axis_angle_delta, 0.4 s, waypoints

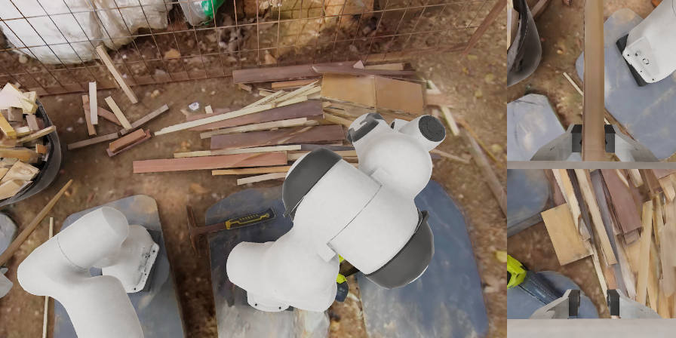R 372 -556 180, 0 -1 -100, 98 -17 0, 31. L -84 527 253, -2 -2 -100, -48 -87 3, 22. Camera 80 -170 1098, 22 3 -97, 12 -99 0

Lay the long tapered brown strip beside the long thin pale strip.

right position: 0.0 0.0 0.0; gripper: 3.2
left position: -12.9 -0.2 -9.3; rotation: 0.11 -0.06 0.99 15.9; gripper: 0.0
